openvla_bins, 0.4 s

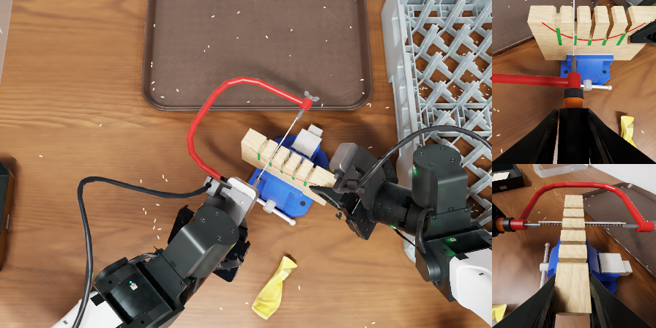R 114 27 820, -75 -27 61, 52 -81 28, 27. L -18 77 802, 38 -34 86, 85 49 -19, 24. Camera 897, -1 -34 -94

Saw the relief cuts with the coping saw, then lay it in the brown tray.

128 128 128 128 128 128 0 120 137 122 128 128 128 0
